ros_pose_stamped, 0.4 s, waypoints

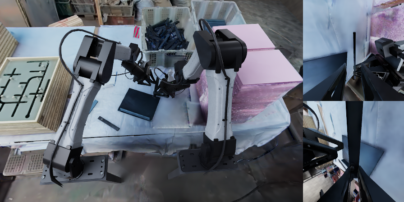R 373 -87 93, 19 68 -71, -17 -68 -71, 19. L 428 -63 111, -18 -69 -71, -17 -68 71, 35. Camera -72 -4 768, 50 -7 -86, -7 -100 4
right_pose: {position: {x: 0.3730, y: -0.0871, z: 0.0934}, orientation: {x: -0.916, y: 0.114, z: -0.054, w: 0.380}}
right_gripper: {position: 0.0188}
left_pose: {position: {x: 0.4278, y: -0.0633, z: 0.1111}, orientation: {x: 0.916, y: -0.115, z: -0.049, w: 0.380}}
left_gripper: {position: 0.0349}

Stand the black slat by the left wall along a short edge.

right_pose: {position: {x: 0.3730, y: -0.0869, z: 0.0934}, orientation: {x: -0.916, y: 0.115, z: -0.054, w: 0.380}}
right_gripper: {position: 0.0000}
left_pose: {position: {x: 0.4281, y: -0.0851, z: 0.0940}, orientation: {x: 0.918, y: -0.114, z: -0.054, w: 0.377}}
left_gripper: {position: 0.0257}
